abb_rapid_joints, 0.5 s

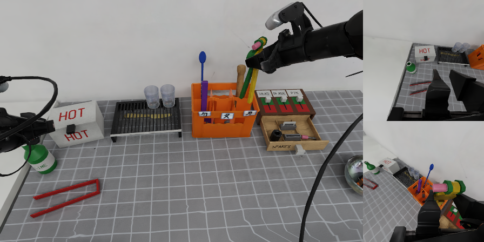R joints 5 101 -88 49 42 -63, 481 -144 285, 60 56 -58, 68 -73 0, 48. L joints 4 57 -48 5 39 -8, 285 334 277, 74 9 -67, 12 -99 0, 29. Camera 11 35 589, 66 2 -75, 0 -100 -3
T_ROB_R: MoveAbsJ [4.5,101.4,-87.9,48.9,42.4,-63.4], vmax, fine, tool0;
T_ROB_R: g_MoveTo 47.6;
T_ROB_L: MoveAbsJ [3.8,56.9,-47.8,5.3,38.7,-8.5], vmax, fine, tool0;
T_ROB_L: g_MoveTo 29.5;

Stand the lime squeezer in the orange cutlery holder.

T_ROB_R: MoveAbsJ [4.8,102.8,-81.0,57.4,37.4,-74.3], vmax, fine, tool0;
T_ROB_R: g_MoveTo 2.3;
T_ROB_L: g_MoveTo 29.8;
